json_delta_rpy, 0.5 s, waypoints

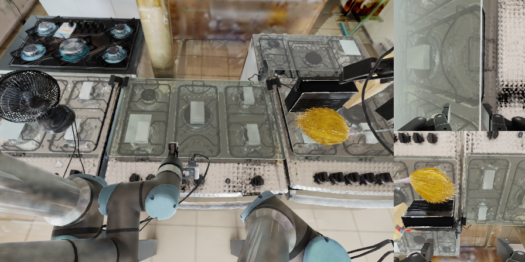R 372 -366 437, 50 -3 -87, 0 100 -3, 87. L 341 79 61, 70 0 -71, -71 0 -70, 49. Camera 55 10 763, 48 -2 -88, 0 -100 2

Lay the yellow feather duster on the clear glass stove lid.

{"right": {"position": {"x": 30.3, "y": -139.9, "z": -70.0}, "rotation": {"roll": -5.7, "pitch": 10.3, "yaw": 32.8}, "grip": 0.68}, "left": {"position": {"x": -50.1, "y": 39.9, "z": 100.0}, "rotation": {"roll": -0.1, "pitch": -0.1, "yaw": 0.0}, "grip": 0.64}}
